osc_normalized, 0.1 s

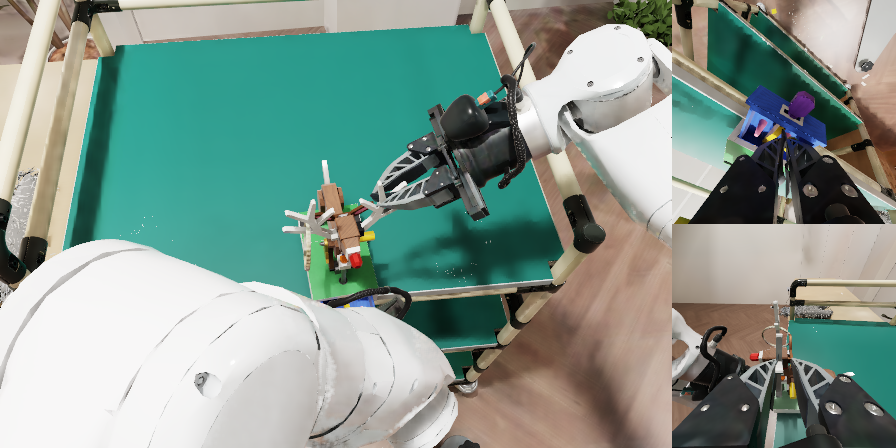R 511 -79 240, -12 86 -50, 99 13 -2, 19. L 437 -30 40, 56 14 -82, -55 80 -24, 2. Camera 179 6 746, 51 -5 -86, -9 -100 1

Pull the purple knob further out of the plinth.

[0.000, 0.000, 0.000, 0.000, 0.000, 0.000, 0.57, 0.010, -0.004, 0.009, 0.047, 0.019, -0.071, 1.00]
